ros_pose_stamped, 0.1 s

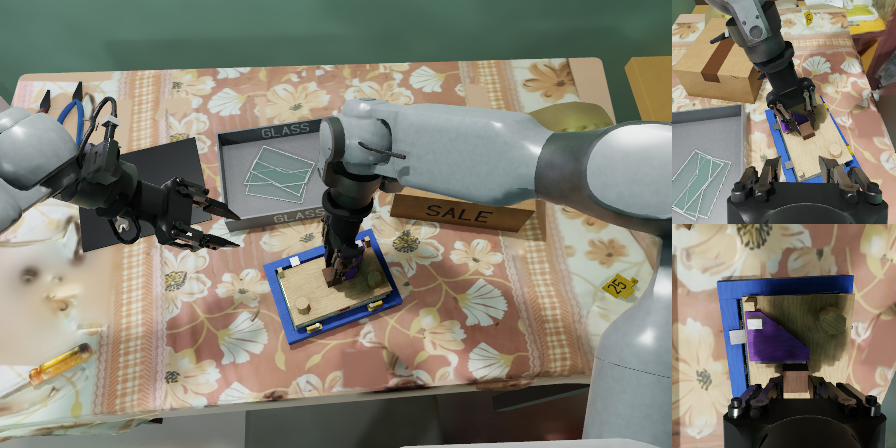R 402 23 56, -31 17 -93, -92 -29 25, 28. L 420 168 219, 0 -67 -74, -100 0 0, 44. Camera 117 26 916, 41 -1 -91, -4 -100 0
right_pose: {position: {x: 0.4024, y: 0.0230, z: 0.0556}, orientation: {x: 0.784, y: -0.594, z: -0.180, w: 0.027}}
right_gripper: {position: 0.0279}
left_pose: {position: {x: 0.4202, y: 0.1678, z: 0.2190}, orientation: {x: 0.660, y: -0.659, z: 0.256, w: 0.254}}
left_gripper: {position: 0.0438}

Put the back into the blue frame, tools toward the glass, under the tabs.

right_pose: {position: {x: 0.4035, y: 0.0239, z: 0.0516}, orientation: {x: 0.791, y: -0.591, z: -0.158, w: -0.009}}
right_gripper: {position: 0.0004}
left_pose: {position: {x: 0.4201, y: 0.1676, z: 0.2189}, orientation: {x: 0.660, y: -0.659, z: 0.256, w: 0.254}}
left_gripper: {position: 0.0446}
